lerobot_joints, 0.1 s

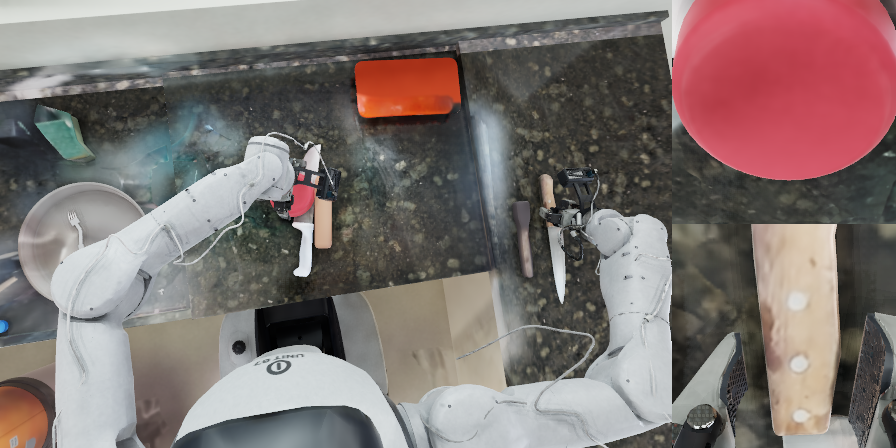R joints -11 3 -10 -63 0 -26 42, 295 -705 17, 31 -2 -95, -6 -100 0, 46. L joints 8 -85 1 -65 27 -46 -63, 431 -49 37, -3 -17 -98, -95 30 -2, 119. Camera 292 -49 972, 5 -10 -99, -14 -99 9
{"right_j1.pos": -11.5, "right_j2.pos": 3.4, "right_j3.pos": -10.4, "right_j4.pos": -62.7, "right_j5.pos": 0.4, "right_j6.pos": -26.2, "right_j7.pos": 41.6, "right_grip.pos": 39, "left_j1.pos": 7.8, "left_j2.pos": -85.4, "left_j3.pos": 0.8, "left_j4.pos": -64.8, "left_j5.pos": 26.7, "left_j6.pos": -45.9, "left_j7.pos": -63.5, "left_grip.pos": 99}

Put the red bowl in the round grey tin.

{"right_j1.pos": -8.3, "right_j2.pos": 6.9, "right_j3.pos": -6.0, "right_j4.pos": -66.4, "right_j5.pos": -0.4, "right_j6.pos": -25.9, "right_j7.pos": 48.1, "right_grip.pos": 39, "left_j1.pos": 10.6, "left_j2.pos": -87.0, "left_j3.pos": 1.9, "left_j4.pos": -61.3, "left_j5.pos": 31.1, "left_j6.pos": -46.5, "left_j7.pos": -59.7, "left_grip.pos": 100}
